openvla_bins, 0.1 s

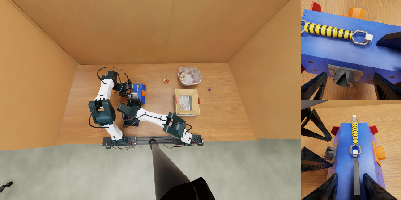R -118 -13 815, 2 -59 81, 100 5 1, 36. L -164 -65 853, 59 23 77, 12 92 -36, 61. Camera 896, 0 -35 -94

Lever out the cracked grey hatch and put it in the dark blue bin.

128 128 128 128 128 127 100 128 128 128 128 128 128 169
